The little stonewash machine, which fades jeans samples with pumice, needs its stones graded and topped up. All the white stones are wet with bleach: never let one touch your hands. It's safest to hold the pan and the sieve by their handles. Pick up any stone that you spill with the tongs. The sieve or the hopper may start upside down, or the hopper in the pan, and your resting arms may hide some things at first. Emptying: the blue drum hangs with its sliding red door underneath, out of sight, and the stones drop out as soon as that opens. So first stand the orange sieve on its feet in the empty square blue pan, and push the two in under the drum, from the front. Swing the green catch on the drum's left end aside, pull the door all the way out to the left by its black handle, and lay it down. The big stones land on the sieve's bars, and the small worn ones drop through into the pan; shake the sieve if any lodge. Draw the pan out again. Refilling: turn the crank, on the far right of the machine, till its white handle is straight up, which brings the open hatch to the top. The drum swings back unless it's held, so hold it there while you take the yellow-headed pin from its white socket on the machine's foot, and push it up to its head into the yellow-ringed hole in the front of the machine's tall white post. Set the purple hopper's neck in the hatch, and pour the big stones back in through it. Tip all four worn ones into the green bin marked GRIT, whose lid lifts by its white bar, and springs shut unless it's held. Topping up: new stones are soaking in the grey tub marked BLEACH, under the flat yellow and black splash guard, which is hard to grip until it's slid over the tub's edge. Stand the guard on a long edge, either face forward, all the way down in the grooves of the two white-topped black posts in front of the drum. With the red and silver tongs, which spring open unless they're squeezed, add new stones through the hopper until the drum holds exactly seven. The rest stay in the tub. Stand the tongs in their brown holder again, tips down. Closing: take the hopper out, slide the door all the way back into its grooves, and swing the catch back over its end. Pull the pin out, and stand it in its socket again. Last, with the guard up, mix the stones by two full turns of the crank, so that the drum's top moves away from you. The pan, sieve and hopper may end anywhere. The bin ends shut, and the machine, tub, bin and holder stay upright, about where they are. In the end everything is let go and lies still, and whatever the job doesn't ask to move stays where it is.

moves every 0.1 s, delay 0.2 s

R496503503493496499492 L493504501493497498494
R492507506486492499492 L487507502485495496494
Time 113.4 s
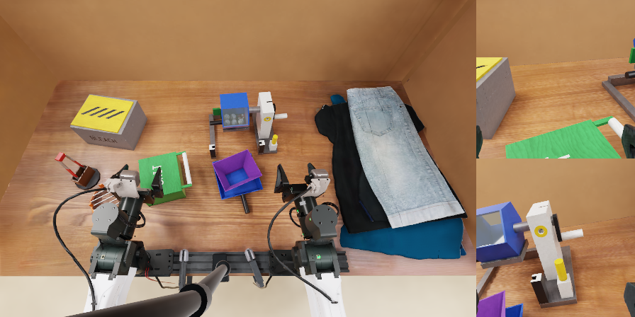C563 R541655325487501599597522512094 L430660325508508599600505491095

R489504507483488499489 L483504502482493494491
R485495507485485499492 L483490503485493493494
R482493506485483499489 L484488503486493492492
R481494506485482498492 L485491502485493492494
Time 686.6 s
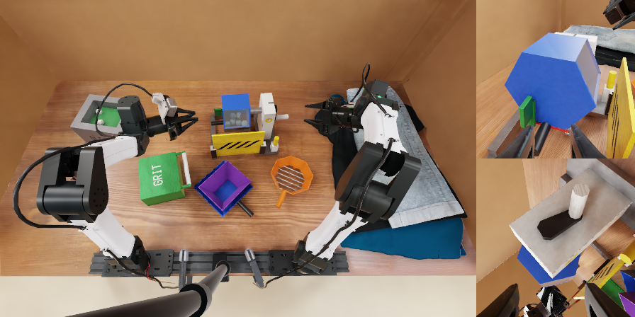C563 R555654371429549550506575434043 L466656369591513538539499408025

done
